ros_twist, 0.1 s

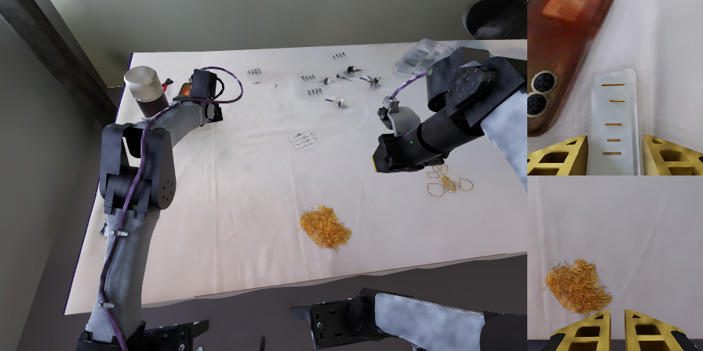R 276 -300 209, 24 0 -97, 0 -100 0, 5. L 648 99 26, 71 8 -70, 11 -99 -1, 31. Camera 57 3 584, 50 -11 -86, -12 -99 6

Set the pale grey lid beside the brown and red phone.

right_twist: {linear: {x: 0.000, y: 0.000, z: 0.000}, angular: {x: 0.00, y: 0.00, z: 0.00}}
right_gripper: {position: 0.004}
left_twist: {linear: {x: 0.001, y: 0.004, z: -0.022}, angular: {x: 0.00, y: 0.00, z: 0.00}}
left_gripper: {position: 0.026}
